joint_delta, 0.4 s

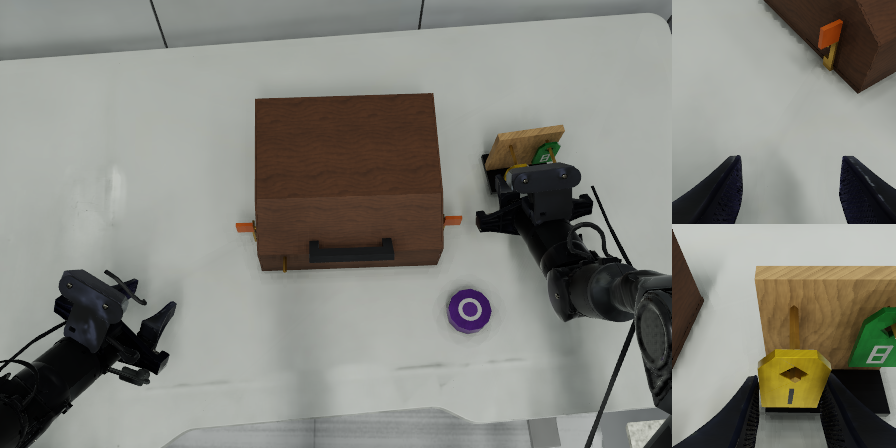R joints 4 109 -33 -5 -39 1, 415 -281 63, 83 9 -54, 10 -99 0, 30. L joints -7 83 -13 41 -31 -20, 274 193 95, 66 -44 -62, -56 -83 -1, 49. Camera 23 -17 946, 37 -2 -93, -7 -100 0

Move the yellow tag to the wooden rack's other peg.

R501512475499515504495 L500500500500500500501
